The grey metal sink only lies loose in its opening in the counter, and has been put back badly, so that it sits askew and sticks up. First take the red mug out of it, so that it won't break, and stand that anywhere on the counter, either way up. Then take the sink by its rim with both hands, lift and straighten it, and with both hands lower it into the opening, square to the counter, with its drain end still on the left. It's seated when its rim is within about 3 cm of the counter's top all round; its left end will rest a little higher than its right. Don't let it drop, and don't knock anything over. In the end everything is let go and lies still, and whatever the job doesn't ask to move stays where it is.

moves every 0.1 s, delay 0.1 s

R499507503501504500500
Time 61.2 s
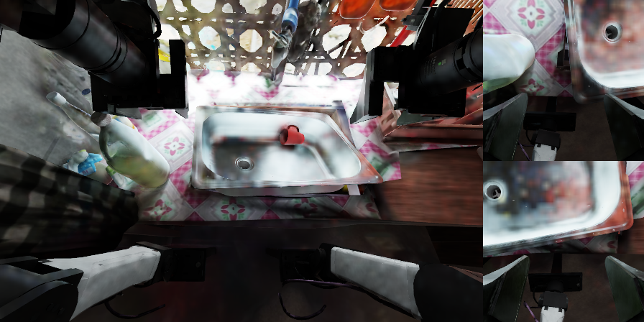C564 R563565306501589546600501495087 L459563307499587549600500503087

R498513505501507500500
R496524509503514500500
R494526512506519498500
R493528516509523497500
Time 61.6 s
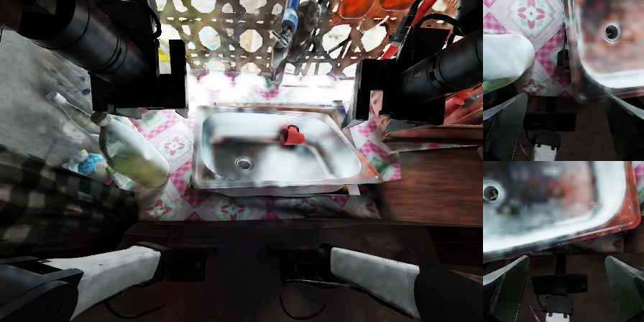C564 R562576307504591542599502487087 L459563307499587549600500503087

R496527520511526497500
R500516519511522497500
R500516520512523497500
R499518521512524497500
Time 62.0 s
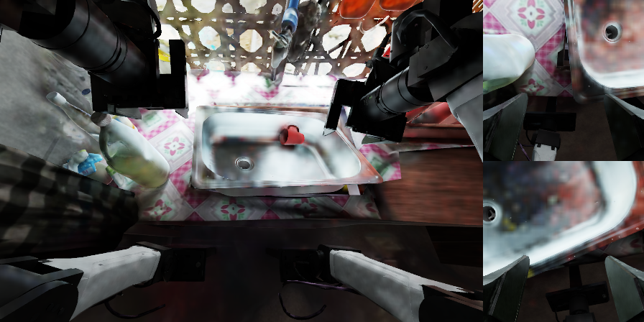C564 R560586311514589543595500468087 L459563307499587549600500503087

R499515516510520498500
R499518517510521498500
R499521520511524497500
R498518515508520497500
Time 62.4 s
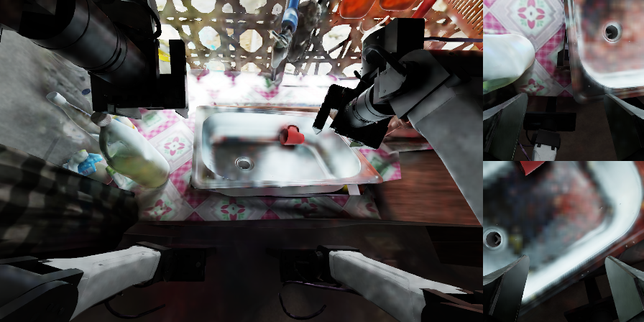C564 R559595315524587544587501451087 L459563307499587549600500503087

R498523516507521498500
R500527520508524497500
R500525515506520498500
R499528516506521497500
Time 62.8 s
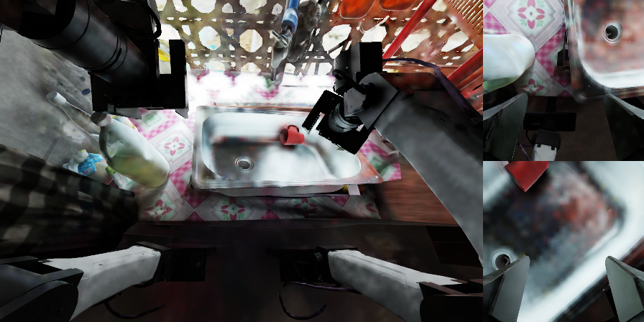C564 R557603318531585542578502438087 L459563307499587549600500503087

R499528517508523497500
R499523515507520497500
R498528514506521497500
R499529516507523497500
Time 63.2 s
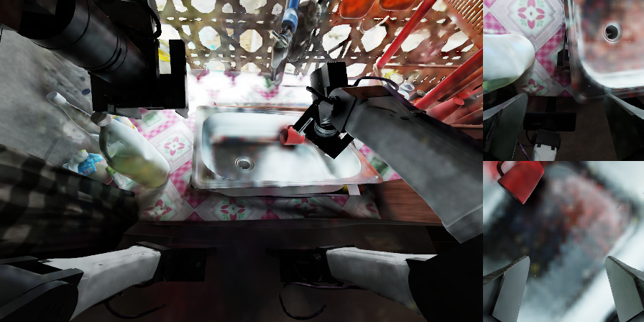C564 R556613322539583539566503425087 L459563307499587549600500503087

R499524512506519497500
R499529511505520497500
R498530513506522496500
R498526512505520496500
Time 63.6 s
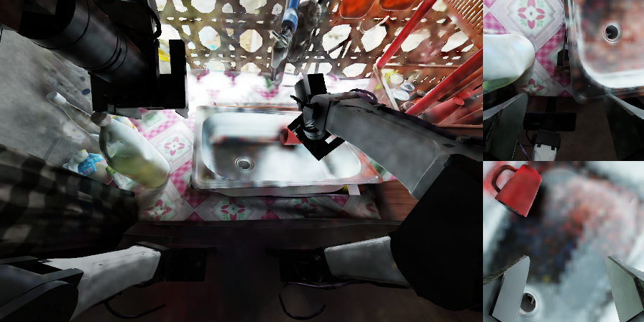C564 R554622326546582534552506415087 L459563307499587549600500503087

R496527515505519496489
R495523521507520496489
R494522525508520496493
R490525525507519496484
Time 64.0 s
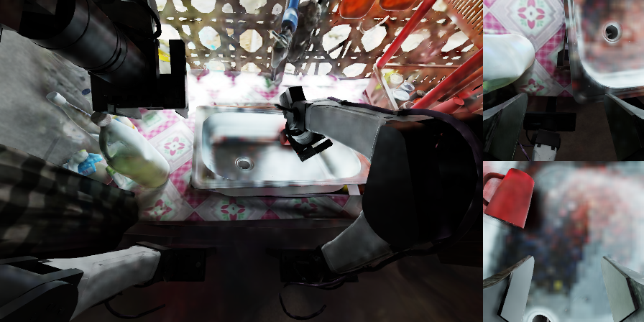C564 R552635330553581525534506406077 L459563307499587549600500503087

R490526524507518496484
R489526524506518496490
R494518515504514495500
R495515511502512495483
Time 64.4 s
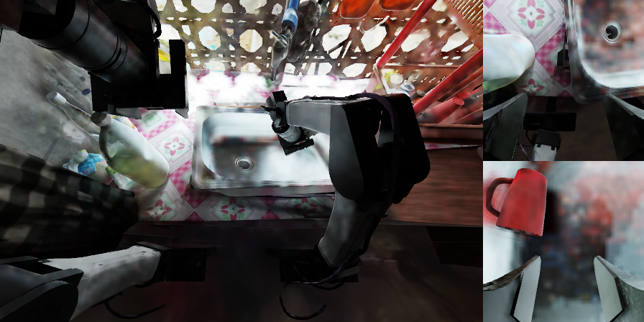C564 R548644338556580522521513403062 L459563307499587549600500503087

R496512507500510495483
R496513507499509495490
R496514503497508494500
R498512498496507494500
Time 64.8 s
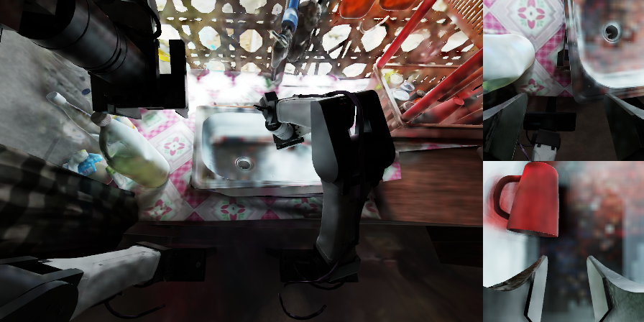C564 R544650345558579520510517402045 L459563307499587549600500503087

R500507495496505494500
R502504493496504494492
R502503494496503494492
R501505496496503494494
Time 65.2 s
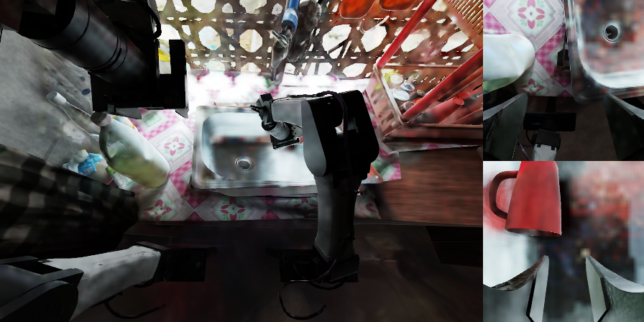C564 R543653346559579518505518402038 L459563307499587549600500503087

R501506495495503494500
R501506494495503493500
R502505493495502493500
R503503491495501493500
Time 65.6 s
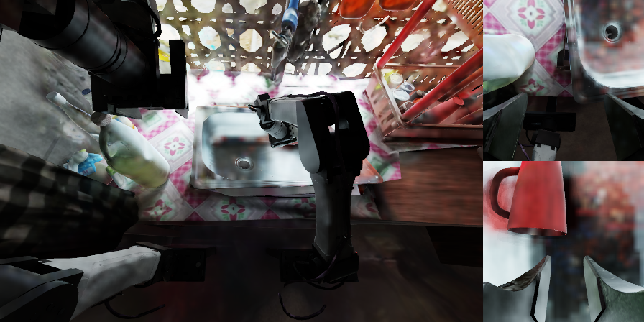C564 R542655348559579517503519402037 L459563307499587549600500503087

R504501490494501494500
R504499490495500494500
R504499490495500494500
R504500490494500494500
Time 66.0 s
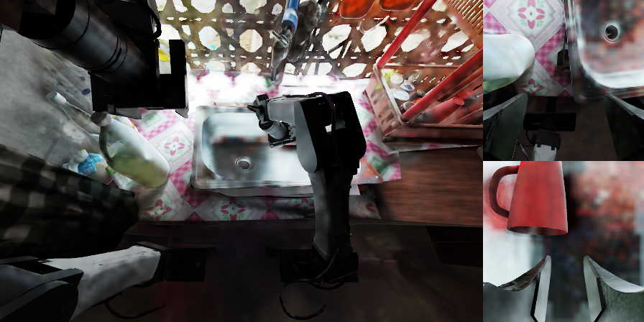C564 R542655349559579517502519402037 L459563307499587549600500503087

R505500490494500494500
R505500490494500494500
R505500489495500494500
R505500489494500494500
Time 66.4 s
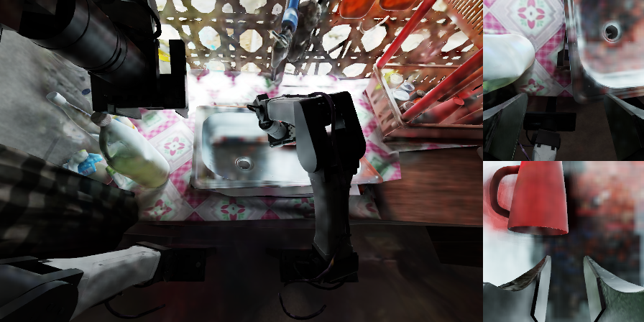C564 R542655349559579517502519402037 L459563307499587549600500503087

R505500489494500494500
R505500489495500494500
R504500489495500494500
R505500489495500494500
R509506490494500494500
R514511492494500494500
R520517493494500494500
R522521495495499494500
R521517495495499494500
R522517493495499494500
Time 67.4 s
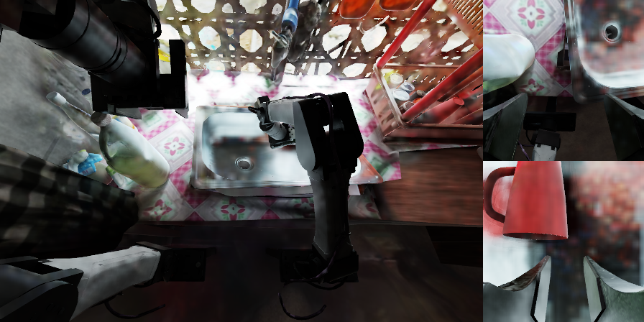C564 R544659349559579516502519402037 L459563307499587549600500503087

R520516493495499494500
R519516492495499494500
R519515492494499494500
R518514491494499494500
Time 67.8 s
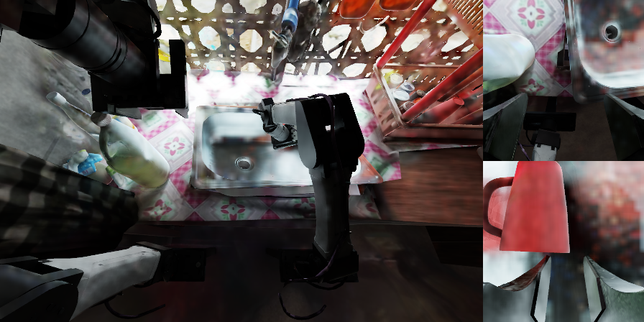C564 R546662350559579517502520402037 L459563307499587549600500503087

R517513490494499494500
R517513490494499494500
R517514490494499494500
R516513489494499494500
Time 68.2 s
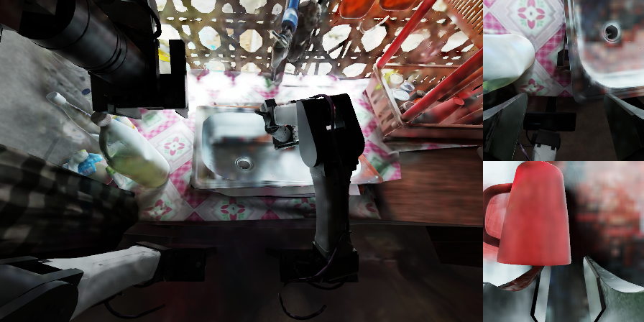C564 R549664351559579517502520402037 L459563307499587549600500503087

R514511488493499494500
R513510486493499494500
R513510485492500494500
R512510485493500494500
